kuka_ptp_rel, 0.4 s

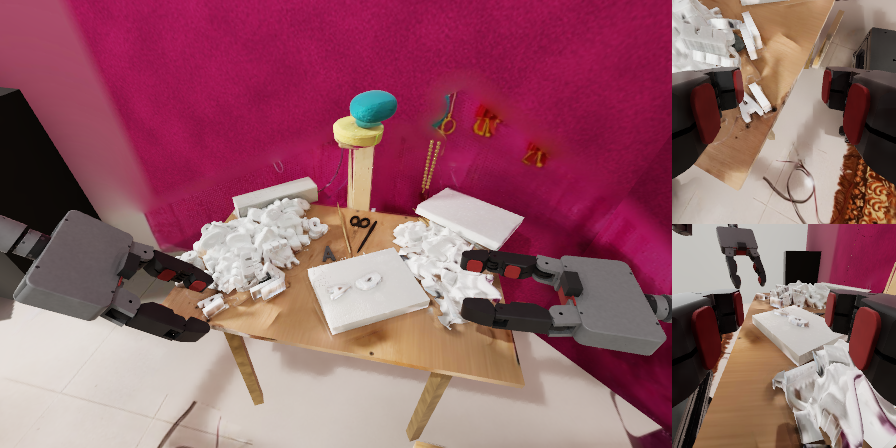R joints 125 -43 46 45 -30 83 -114, 546 -279 149, 28 95 -12, 96 -29 0, 106. L joints -135 -30 143 -87 74 -65 -113, 543 285 82, 14 -63 -76, -98 -18 -4, 106. Torso joints 384. Base. Camera 133 -2 668, 76 -1 -65, -1 -100 0

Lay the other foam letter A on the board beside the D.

R: GRIP(105.7)
L: PTP_REL {A1 2.31, A2 0.17, A3 0.11, A4 0.21, A5 0.06, A6 1.42, A7 1.56}
SET_base({forward 0.0, left 0.0, turn_left 0.09})
